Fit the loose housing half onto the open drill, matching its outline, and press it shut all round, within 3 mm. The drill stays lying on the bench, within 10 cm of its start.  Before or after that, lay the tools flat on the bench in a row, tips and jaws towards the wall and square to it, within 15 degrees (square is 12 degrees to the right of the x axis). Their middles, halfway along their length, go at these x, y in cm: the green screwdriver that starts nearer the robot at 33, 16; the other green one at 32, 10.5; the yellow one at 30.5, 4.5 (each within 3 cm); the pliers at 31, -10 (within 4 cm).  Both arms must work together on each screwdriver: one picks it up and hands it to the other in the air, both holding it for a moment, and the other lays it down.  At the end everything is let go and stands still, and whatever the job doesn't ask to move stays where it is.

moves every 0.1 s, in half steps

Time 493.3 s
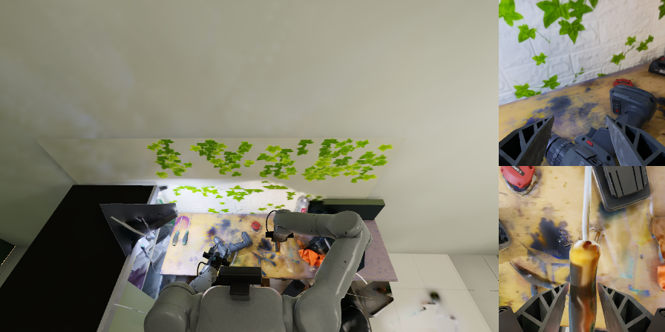C548 R525795372497600509600503497027e578682331 L459792366526534590593515468049e418743238

R380472534525522507490 L594500486510512498500
R381474530525524507490 L571504488507510498500
R381472530525524507490e449538528 L538502495
R379472528524524509490e443546529 L514502499
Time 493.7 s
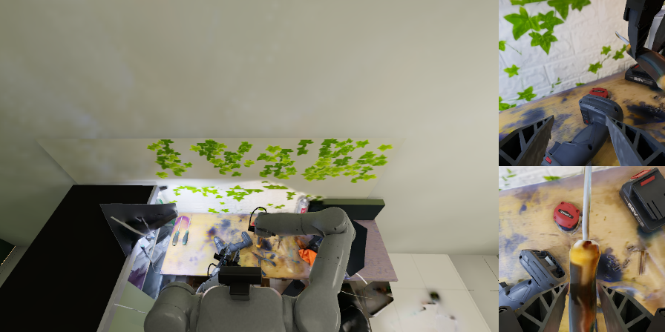C548 R506789379497596527598509481027e569684337 L471793364532530590591515463049e421745239

R382478525522522510490
R389478526522522508490
R410482522518516507490
R426484515513512506490e450536511
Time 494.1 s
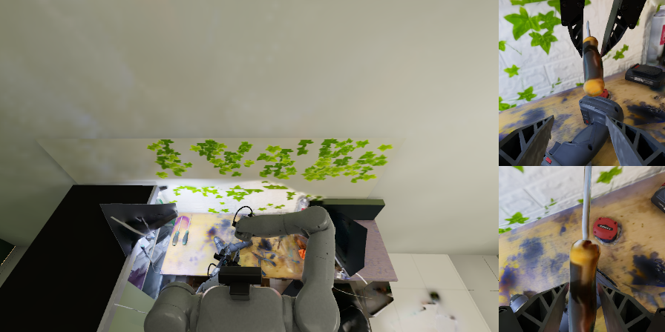C548 R484784385497590543592519467027e555691342 L471793364532530590591516463049e421745239

R462492508507506501490e476530504
R481500498
hold
hold
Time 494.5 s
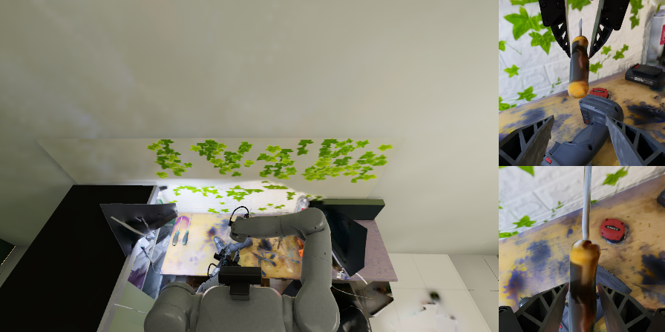C548 R481784386498589545592520465027e552694342 L471793364532530590591516463049e421745239

hold
L508498522
L517496542504502498500
L521494553507504498500
L520496552506504499500
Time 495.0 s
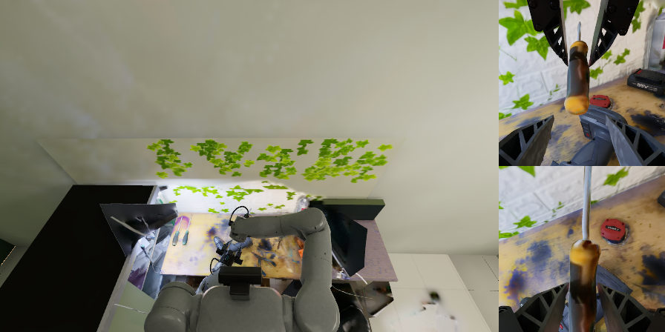C548 R481784386498589545592520466027e552694342 L474792372533527590591516462049e423749245

L516496541506504499500
L513498528
L506500512500502500460
L502498504500500500460
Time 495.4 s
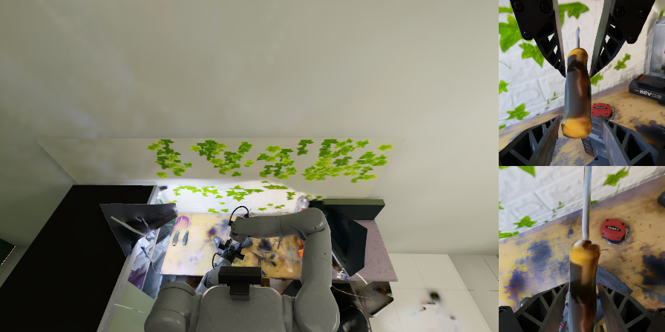C548 R481784386498589545592520466027e552694342 L476792377535525590590517461037e424751250

L499500502500500500464
L503500500500500500476
L503500500500500500476
L501500498500500500476
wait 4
R500500500500500500522
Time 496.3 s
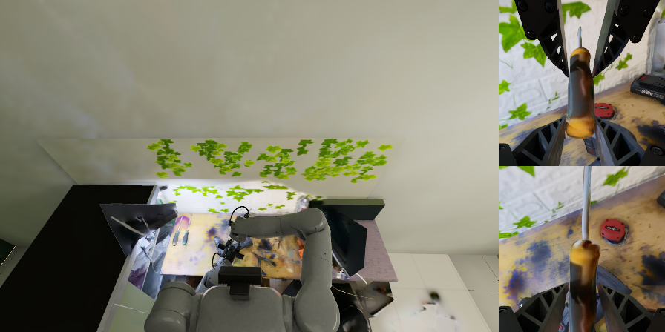C548 R481784386498589545592520466028e552694342 L476792377534525591591517461025e424751250

R500500500500500500522
R500502500500500500519
hold
hold
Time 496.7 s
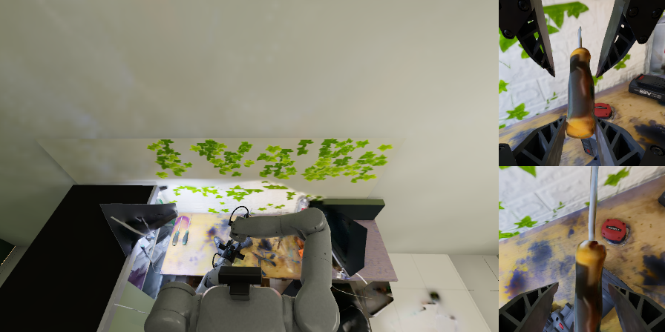C548 R481784386497589545592520466047e553693342 L476792377534525590590517461025e424751249

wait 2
R503476490
R505452481
R521466471500478503480 L475500503494496498490
R539496465503458503480 L451502504487492497490
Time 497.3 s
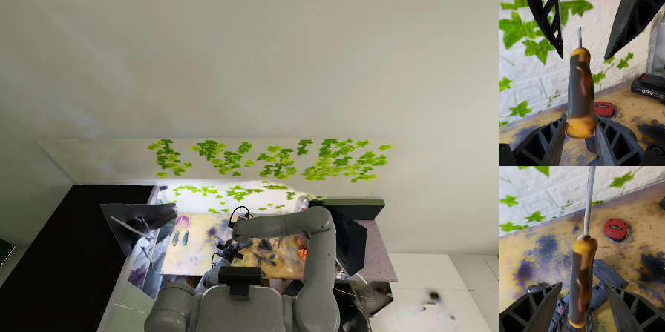C548 R481778382493589545594521472040e556690341 L475792377534526590591515462025e424751249

R561534462503450500488 L414502508481486498490
R562552465502448501500e587504462 L393500509477482497490
R566560466500448500500e581508457 L377498509474478497490
R566562463500448500500 L374498509473478496490
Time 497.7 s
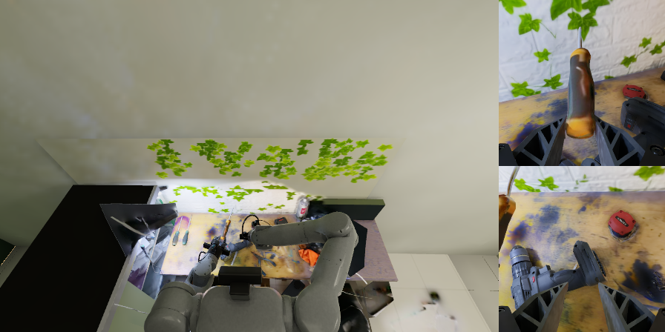C548 R491788374472587540596522517029e574690334 L452793378522543587596506473025e420749247

R566558463500448500500 L373498511473478496490
R567552462500448500500 L372496512474478497490
R567546464500448500500 L374492516474478497490
R566544463500448500500 L372492518474476497490
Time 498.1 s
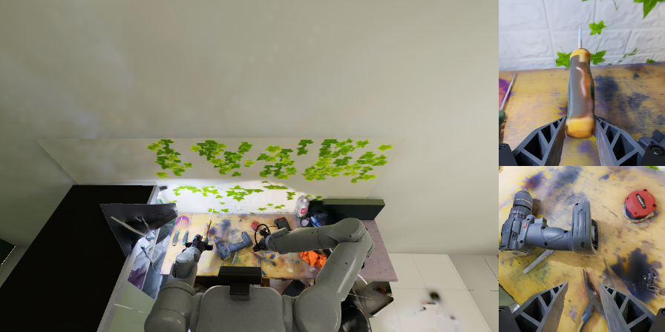C548 R502798366457586526580524555029e583689328 L427794379511561578599498488025e416749251

R566540463502448501500 L380508518477478497490
R566538463500446503500 L388528518477480497490
R565536465500450500500 L427564518484488497490
R560532467500452500500 L464584519494494498490
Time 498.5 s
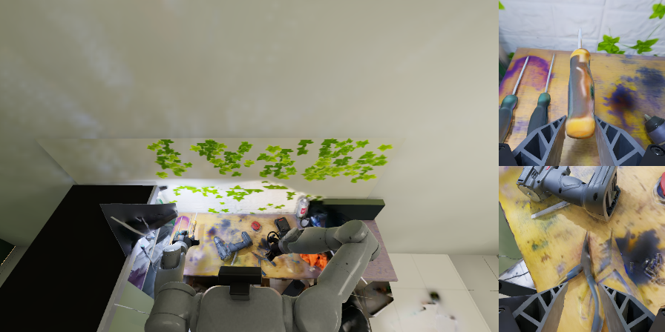C548 R513805357448585507552525582029e586688326 L409803382504570571600495500025e413751259

R544524471500462500500 L490598510
R535520482500472500500 L498590509
R516510490500484500500 L505568507
R508506499 L505550504
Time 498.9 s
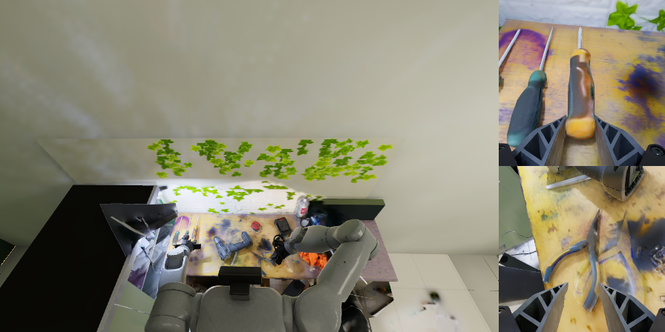C548 R519808354447585499538525589029e585688326 L408818384503571570600495500025e414752263

L503530505
L502524504
L503512505
L503506503
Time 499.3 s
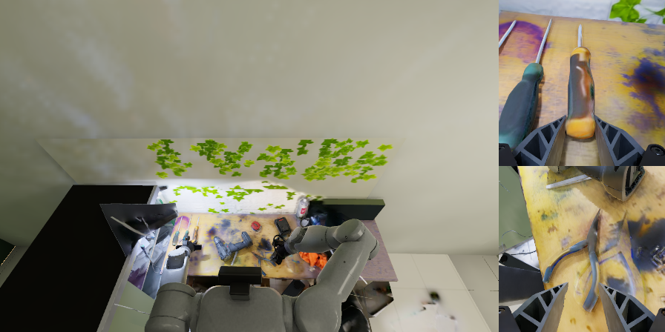C548 R519808354448585499538525589029e584688327 L408822384503571570600495500025e414753265

hold
hold
R492520504 L503500500500500500516
R483540512 L503500500500500500516
R478550511500502500500 L501500498500500500514
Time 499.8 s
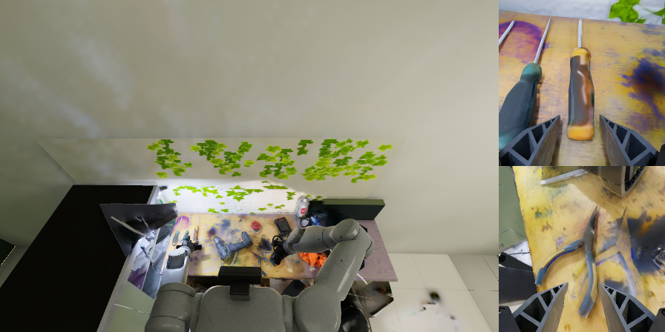C548 R518813356448585499538524589029e582692328 L408822384504571570600495500038e415753265

R480552509 L500500500
R487544503 L500474497
R492534501 L499450492
R496522499 L497414482506502499500
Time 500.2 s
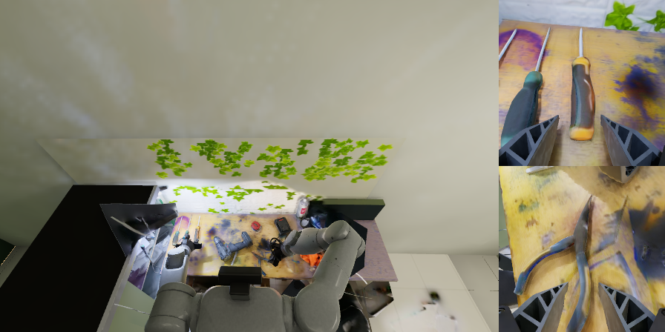C548 R516821356448586499538524589029e578698331 L409815383504571570600494500040e414752262

R494514501 L494392469508502499500
R494506501500500503471 L494388457514504496539
R496500502500500503471 L496392451516506493539
R499500502500500500484 L492420452514506496526
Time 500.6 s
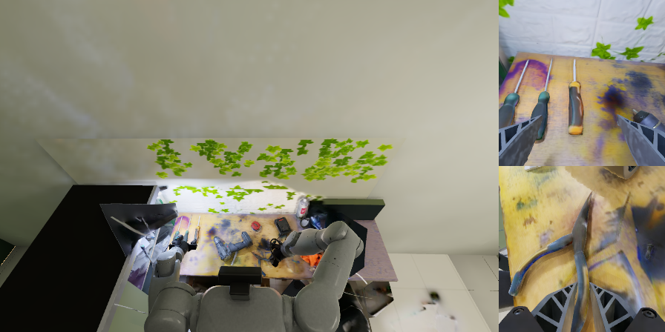C548 R516822356448585499538525589011e577700331 L409794376509564577599490496074e412747250

R499500502500502500490 L493438464513504497507
R497498503500502500490 L495470478
R499498502500500500489 L498490490
R497474500
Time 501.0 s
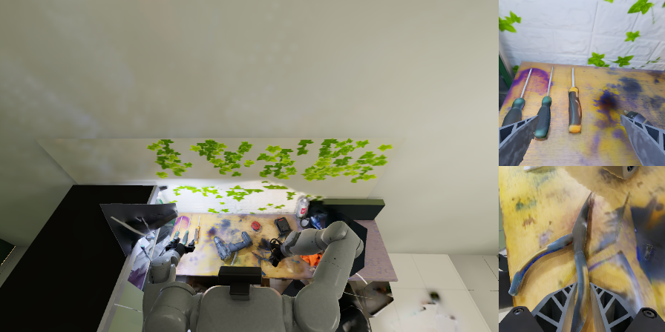C548 R515822356448585499538525589011e577698331 L408788372511560579599490494078e412745244

R499450502
R501420508
R504402514
R502410517e536444475
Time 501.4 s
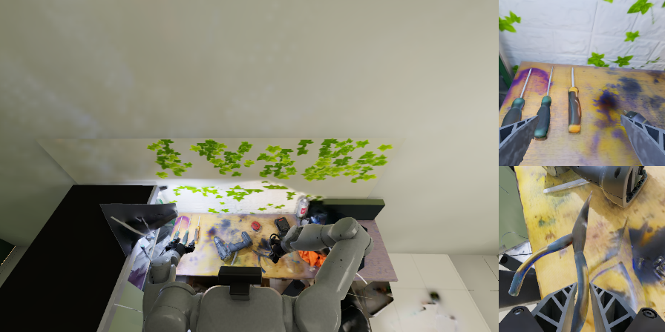C548 R515807356448585498538525589011e582689329 L408788372511560579599490494078e412745244

R502428520e529460477
R500462513
R498484509
hold
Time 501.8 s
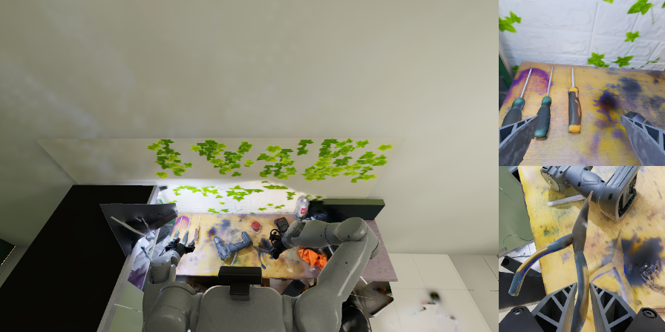C548 R515801358448585499538525589011e585684326 L408788372511560579599490494078e412745244

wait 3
R499474507
R500452513
R481434533502508501490
R463426549502514501490
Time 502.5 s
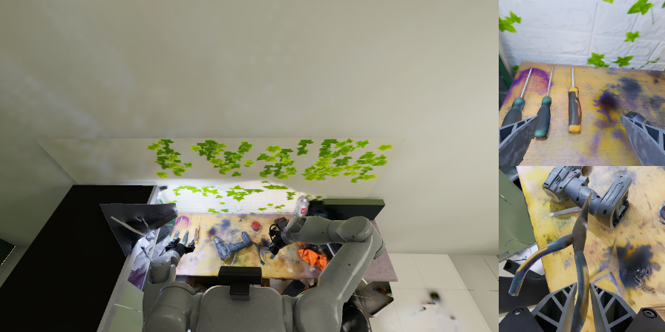C548 R515793361448585499540525588011e586681325 L408788372511560579599490494078e412745244

R430454561504524501490
R406488568504530501490
R394512555502530501490
R394516558500532500490
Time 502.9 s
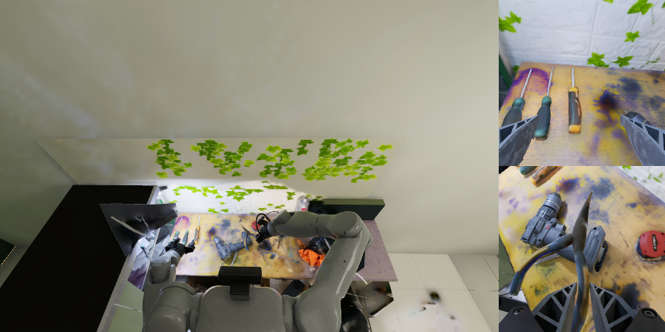C548 R497788376449585515561523575011e577683332 L408788372511560579599490494078e412745244

R392518557499530502490
R393520560502530501490
R394526561502530501490
R394526561502530501490
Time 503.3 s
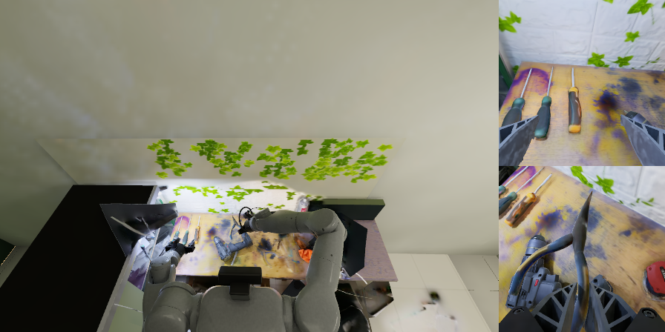C548 R480791388454585525576523561011e564690339 L408788372511560579599490494078e412745244

R394528564502530501490
R393528563502530501490
R406544553502526501490
R416556540500520503490
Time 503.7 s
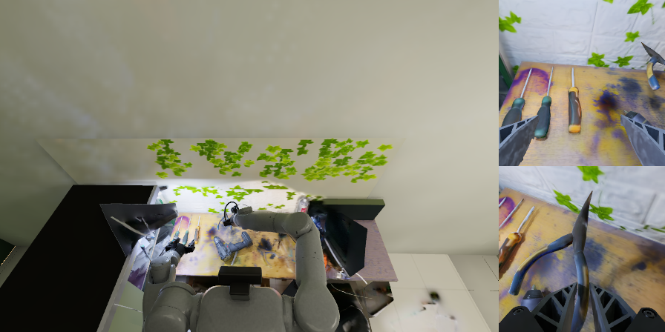C548 R460799403461584537588523541011e542703342 L408788372511560579599490494078e412745244

R445572520499512502490
R463574504
R481576495
R488574493
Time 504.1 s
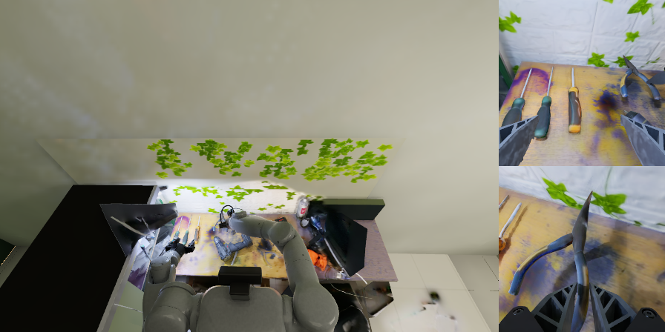C548 R455811406461584538589524538011e529713338 L408788372511560579599490494078e412745244

R491560492
R491548492
R493532497
R494526495
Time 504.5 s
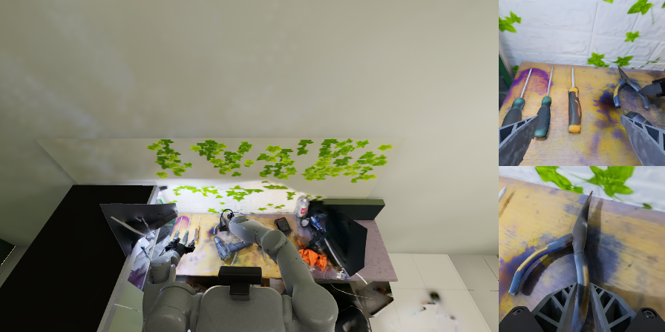C548 R454820406462584538589524538011e521721333 L408788372511560579599490494078e412745244

R495514496
R497506497
hold
hold
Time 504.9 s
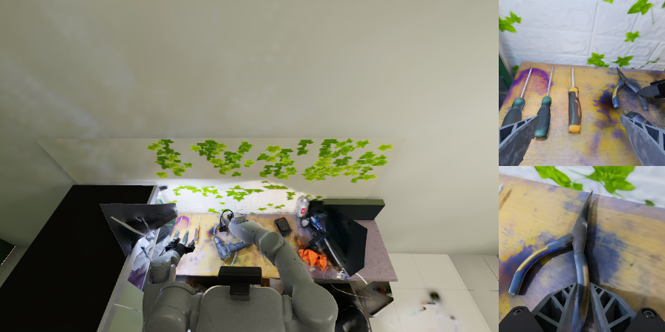C548 R453822405462584538590524538011e519722332 L408788372511560579599490494078e412745244

R498502496
hold
R498502499501500498514
R502500501501500498513
R500500500500500500511
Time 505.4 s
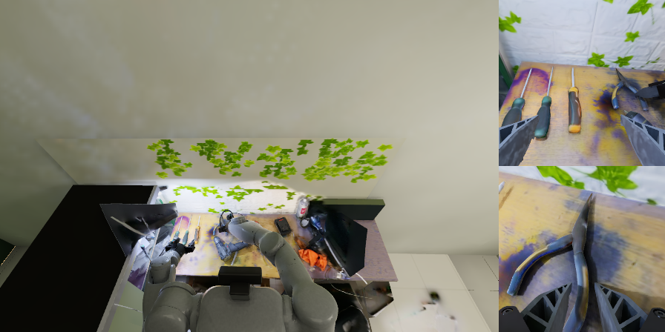C548 R453822405462584538589523538022e519722332 L408788372511560579599490494078e412745244

hold
hold
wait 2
R503480500
R504462501
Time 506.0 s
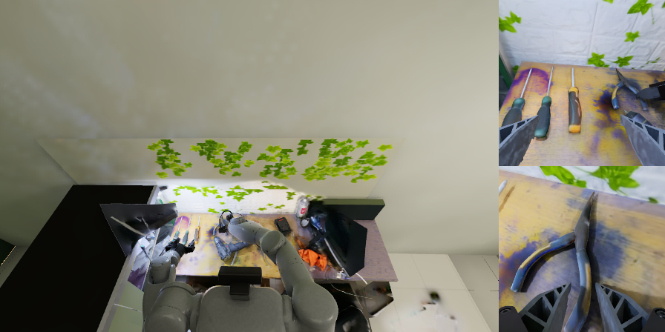C548 R453820404462585538589523538023e522720334 L408788372511560579599490494078e412745244

R518434497
R533420491
R551418475
R563422463
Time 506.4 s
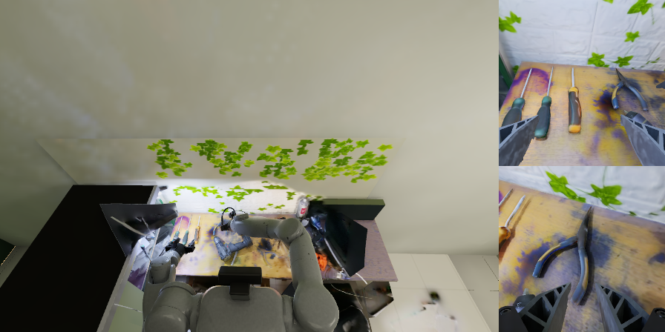C548 R458808401462584538589523539023e536710340 L408788372511560579599490494078e412745244

R562434452500500500540
R553438453502500501540
R540452463500502503540
R533464472499502502523
